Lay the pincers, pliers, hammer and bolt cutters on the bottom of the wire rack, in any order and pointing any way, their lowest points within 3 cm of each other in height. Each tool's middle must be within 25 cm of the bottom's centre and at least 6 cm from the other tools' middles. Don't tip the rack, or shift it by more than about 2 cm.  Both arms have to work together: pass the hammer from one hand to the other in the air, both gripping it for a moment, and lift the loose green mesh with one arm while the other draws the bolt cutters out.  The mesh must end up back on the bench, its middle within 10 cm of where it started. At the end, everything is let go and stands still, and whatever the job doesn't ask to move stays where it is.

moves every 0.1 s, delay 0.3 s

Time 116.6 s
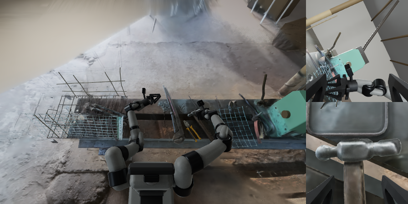C557 R594790415480586547591499541055e588695323 L515749434590471533488411455074e473752337

R501518498
R502508501500500500460
R501502502500500500460
R501500501500500500460
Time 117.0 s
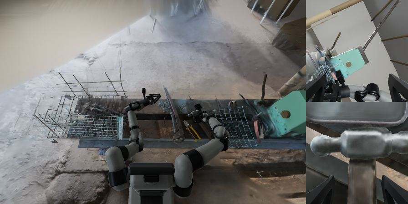C557 R592800413478587544590500544055e587701325 L515749434590471533488411455074e473752337

R500500501501500500467
R500501501501500500467
R500500501500500500467
R499497500
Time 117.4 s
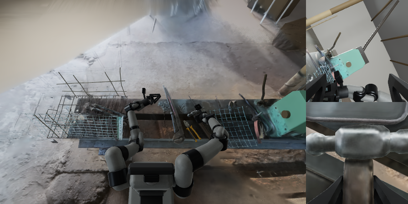C557 R593801413479587545590499544034e586702326 L515749434590471533488411455074e473752337

R500493501
R501484501500502500490
R499475501501504500490
R500462505502508501490
R503450509503512502490
R503447512504514501490
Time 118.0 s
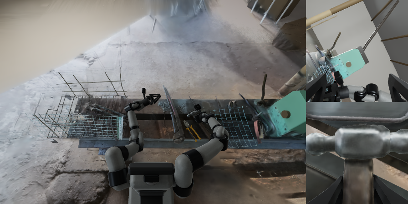C557 R592800412480588542590500544034e587700325 L515749434590471533488411455074e473752337

R501451511504514501490
R499462508503512502490
R499467508503510503490
R499475508503507502490
